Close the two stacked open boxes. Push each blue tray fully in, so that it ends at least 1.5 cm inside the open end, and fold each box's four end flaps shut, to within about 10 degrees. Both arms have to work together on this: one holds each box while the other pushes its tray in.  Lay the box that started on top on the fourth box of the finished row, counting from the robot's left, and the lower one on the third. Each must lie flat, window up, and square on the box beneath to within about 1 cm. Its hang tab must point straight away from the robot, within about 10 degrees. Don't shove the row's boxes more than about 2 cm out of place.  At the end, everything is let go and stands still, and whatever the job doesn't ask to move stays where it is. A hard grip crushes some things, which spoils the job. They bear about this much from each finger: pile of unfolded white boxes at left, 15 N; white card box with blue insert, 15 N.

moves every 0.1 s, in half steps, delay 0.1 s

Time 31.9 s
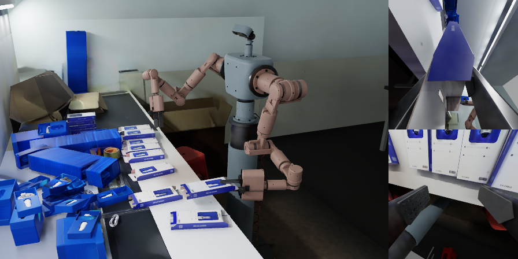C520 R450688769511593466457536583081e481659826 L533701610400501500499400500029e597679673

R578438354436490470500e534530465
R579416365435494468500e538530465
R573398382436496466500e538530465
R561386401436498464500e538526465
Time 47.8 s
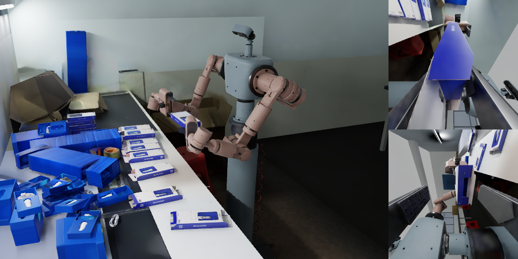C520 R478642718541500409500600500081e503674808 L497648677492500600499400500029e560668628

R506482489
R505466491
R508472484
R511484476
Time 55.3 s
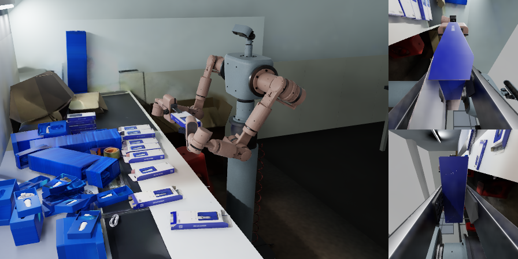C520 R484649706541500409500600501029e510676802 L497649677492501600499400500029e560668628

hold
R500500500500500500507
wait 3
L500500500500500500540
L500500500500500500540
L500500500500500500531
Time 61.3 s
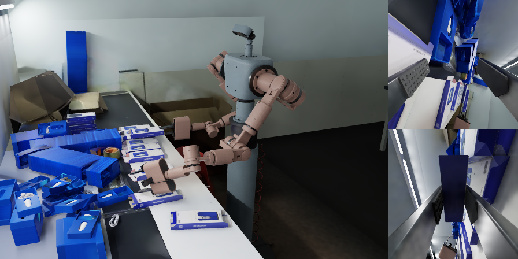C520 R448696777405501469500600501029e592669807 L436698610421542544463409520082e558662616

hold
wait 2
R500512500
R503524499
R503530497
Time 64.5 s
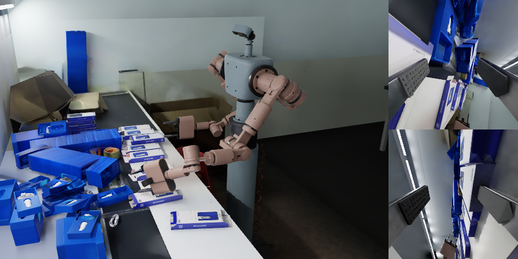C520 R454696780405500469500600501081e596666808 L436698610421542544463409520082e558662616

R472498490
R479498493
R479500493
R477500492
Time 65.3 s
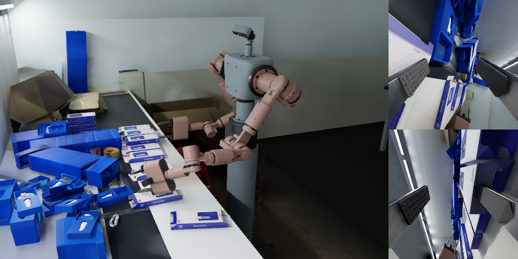C520 R445696777405500469500600500081e589671807 L436698610421542544463409520082e558662616

R491498497
hold
hold
R518478504
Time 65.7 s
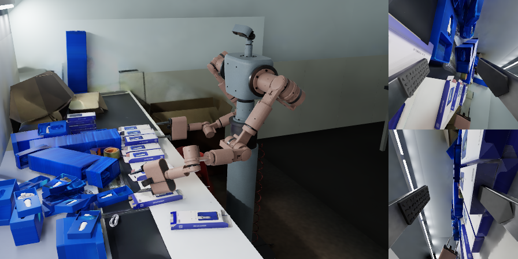C520 R443696777405500469500600501081e588671807 L436698610421542544463409520082e558662616

R536456511
R529470508
R511496504
hold
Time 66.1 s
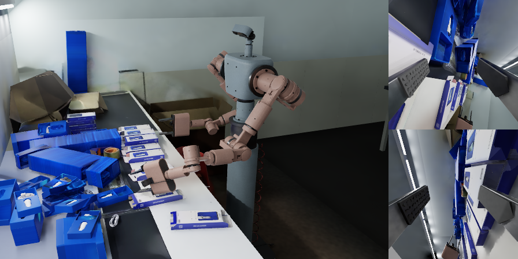C520 R448690778405499469499600500081e593669809 L436698610421542544463409520082e558662616

hold
L500502500
L500504500
L502506501
L502506501
L502504501
L502504501
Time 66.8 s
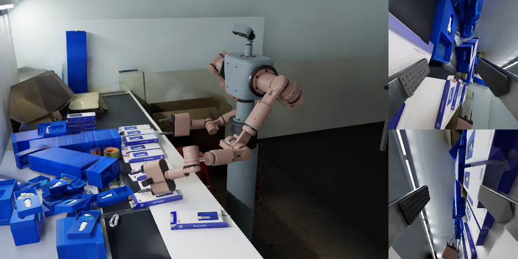C520 R448690778405500469499600500081e593669809 L436698611421542544463409520082e558663616

L502506501
L500506500
L502506501
L502506501
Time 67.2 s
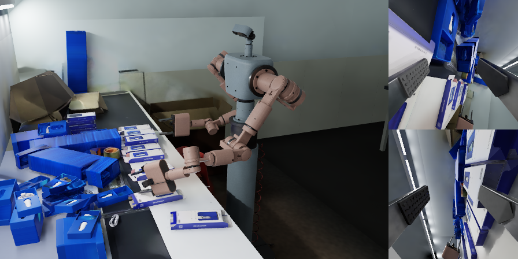C520 R448690778405500469499600500081e593669809 L437699611421543545463410520082e558663616

L502506501
L500504500
L500504500
L500504500
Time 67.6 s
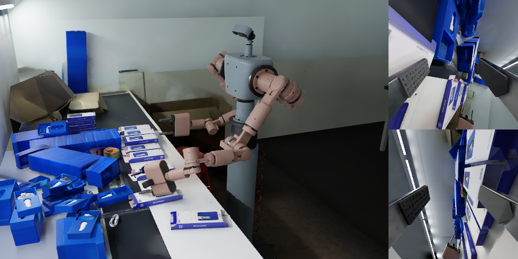C520 R448690778405500469499600500081e593669809 L437700611421543545463410520082e558663616

L501504498
L501504498
L500504500
L500506500
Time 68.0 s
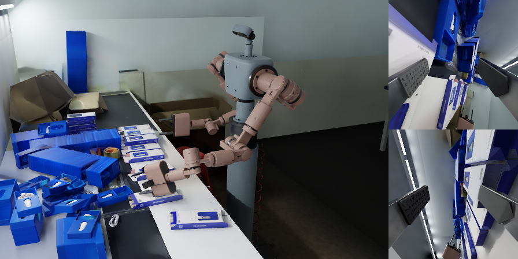C520 R448690778405500469499600500081e593669809 L437700611421542545463409520082e558663616

L500506500
L500506500
L500500500
hold
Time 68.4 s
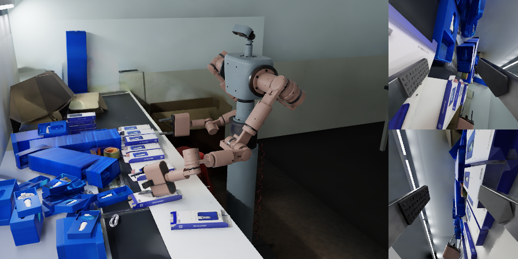C520 R448690778405500469499600500081e593669809 L436700611421542545463409520082e558663616

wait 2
L503506499
L506508500
L516504502
L527504501
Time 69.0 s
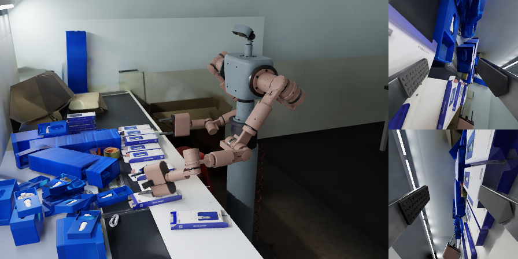C520 R448690778405500469499600500081e593669809 L437700611420542544464409520082e559663616

L531504503500502500500
L531504503
L531504503
L533506503500502500500
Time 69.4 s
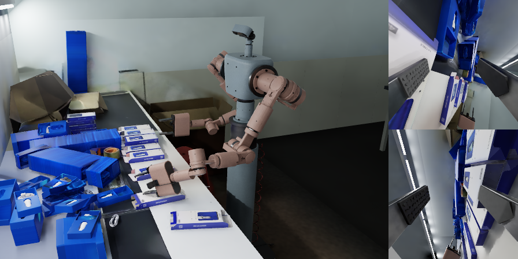C520 R448690778405500469499600500081e593669809 L442700611421541545464409521082e563667618

L532506501
L525504501
L525504501501502498500
L529504502
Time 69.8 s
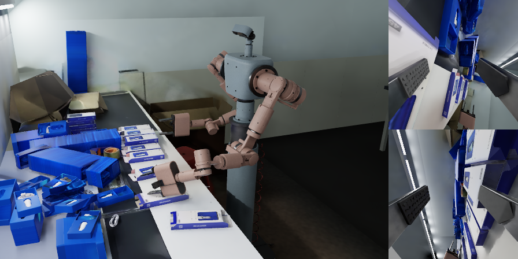C520 R448690778405500469499600500081e593669809 L448700611421541545465409521082e567670619

L532504501
L532506501498502499500
L531504503
L531504503
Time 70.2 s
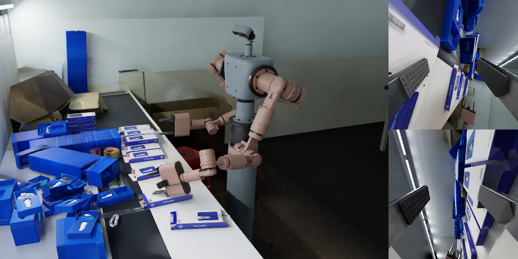C520 R448690778405500469499600500081e593669809 L454700612421541546465409522082e571672619

L533506503501502498500
L527506501
L525504501
L529504502500502500500
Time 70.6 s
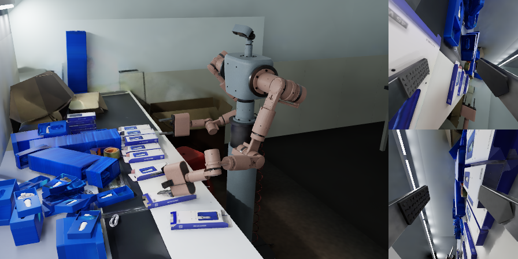C520 R448690778405500469499600500081e593669809 L459700612422541547465409522082e575674620

L533506502
L532506501
L532506501501502498500
L533504502
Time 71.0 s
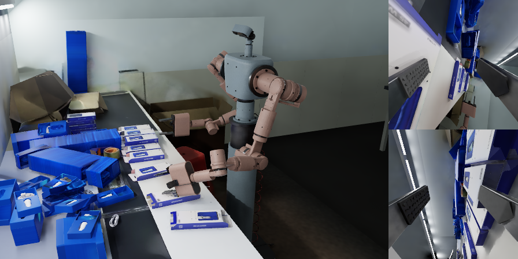C520 R448690778405500469499600500081e593669809 L465700612422541548465409522082e579676621

L533504502498502499500
L526506503
L525504501
L529504502501502498500
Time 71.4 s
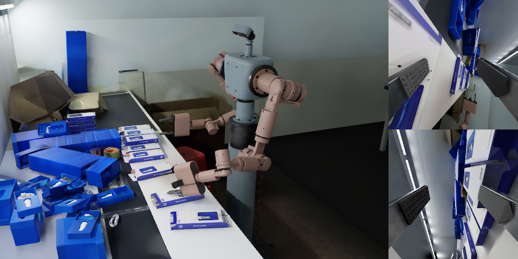C520 R448690778405500469499600500081e593669809 L470700613423541548466409523082e583678621

L533506502
L532504501
L532504501500502500500
L531506503
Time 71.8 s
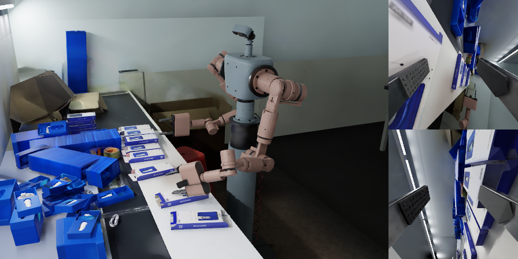C520 R448690778405500469499600500081e593669809 L476700613423541549466409523082e587679622

L532506501
L527504501501502498500
L525506503
L525506501
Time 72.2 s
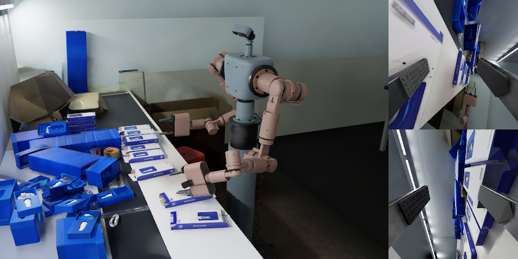C520 R448690778405500469499600500081e593669809 L481700613424541550466409523082e591680622

L525506501498502499500
L523504502
L521504501
L519504500e501502509
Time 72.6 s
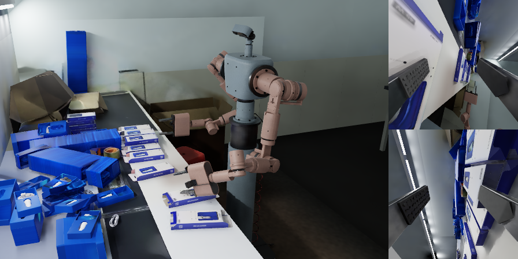C520 R448690778405500469499600500081e593669809 L485700613424541551467409523082e593681623

L519504500e499502508
L515504501501502498500
L515506501
L514504503
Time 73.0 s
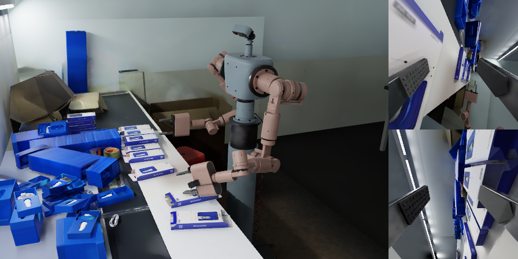C520 R448690778405500469499600500081e593669809 L488700613424541551466409523082e594681624

L512504502
L512506502
L511504500
L511504500
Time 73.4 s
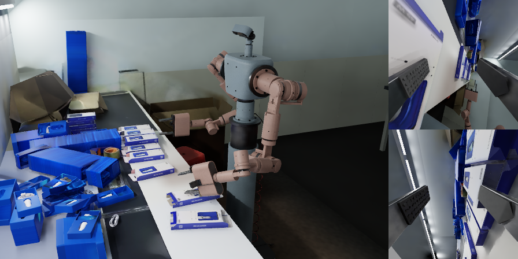C520 R448690778405500469499600500081e593669809 L490700614425541551466409524082e595681624

L510506502e493500508
L508504501e490500509
L506504500
L508506501
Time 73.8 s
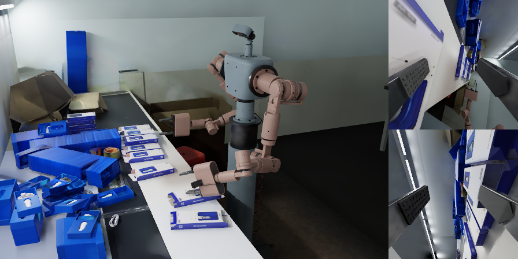C520 R448690778405500469499600500081e593669809 L492700613425541551466409523082e595682625

L508504501
L506504500
L506504500
L508504501
